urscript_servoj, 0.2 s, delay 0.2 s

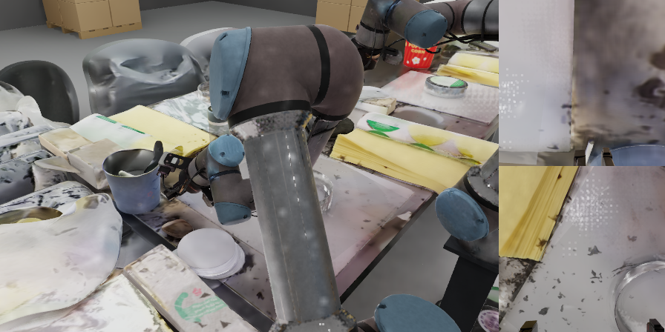R joints 73 -108 118 -115 -88 -48, 441 -262 269, 26 -3 -97, -51 84 -16, 87. L joints 62 -52 114 -192 -68 -23, 710 155 32, 71 4 -71, -5 100 0, 15. Camera -55 676 669, 58 -63 -52, -73 -68 1
servoj([1.2666, -1.8870, 2.0659, -2.0017, -1.5317, -0.8447]) # right
rq_move(2) # right
servoj([1.0782, -0.9107, 1.9877, -3.3473, -1.1938, -0.3984]) # left
rq_move(212) # left

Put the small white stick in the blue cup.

rq_move(0) # right
servoj([1.1007, -0.8324, 1.9102, -3.3545, -1.2084, -0.3798]) # left
rq_move(213) # left
